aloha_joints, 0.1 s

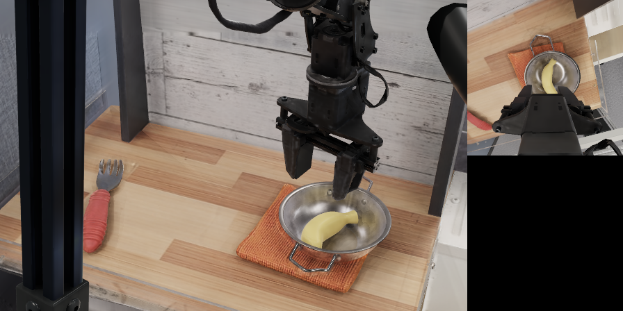R joints -9 10 19 0 59 8, 304 -51 82, 1 0 -100, -33 -95 0, 37. Camera -174 -174 437, 76 32 -57, 39 -92 0
[-0.151, 0.181, 0.335, -0.008, 1.023, 0.135, 0.72]

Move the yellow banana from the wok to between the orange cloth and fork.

[-0.159, 0.197, 0.335, -0.005, 1.016, 0.136, 0.71]
